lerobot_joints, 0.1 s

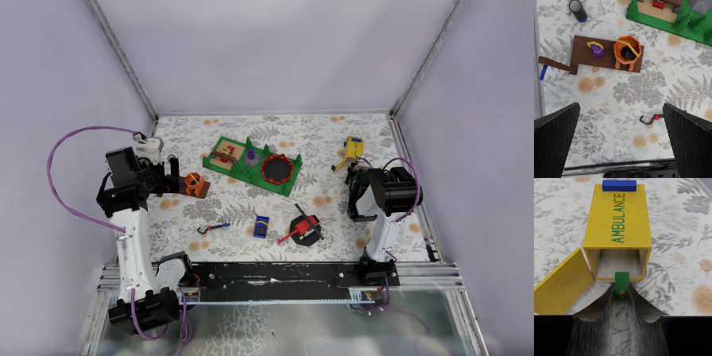R joints 3 115 23 82 15 2, 413 -327 49, 97 -20 -17, -20 -98 0, 13. L joints 17 55 66 -54 17 14, 245 341 263, 76 -6 -65, -8 -100 0, 88. Camera -170 14 965, 51 2 -86, 0 -100 -2
{"right_j1.pos": 3.0, "right_j2.pos": 115.2, "right_j3.pos": 23.0, "right_j4.pos": 81.6, "right_j5.pos": 14.8, "right_j6.pos": 2.4, "right_grip.pos": 15, "left_j1.pos": 17.3, "left_j2.pos": 55.0, "left_j3.pos": 65.5, "left_j4.pos": -54.4, "left_j5.pos": 17.0, "left_j6.pos": 14.4, "left_grip.pos": 99}

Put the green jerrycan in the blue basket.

{"right_j1.pos": 3.5, "right_j2.pos": 114.0, "right_j3.pos": 21.7, "right_j4.pos": 82.2, "right_j5.pos": 15.8, "right_j6.pos": 2.8, "right_grip.pos": 0, "left_j1.pos": 17.3, "left_j2.pos": 55.0, "left_j3.pos": 65.5, "left_j4.pos": -54.4, "left_j5.pos": 17.0, "left_j6.pos": 14.4, "left_grip.pos": 100}
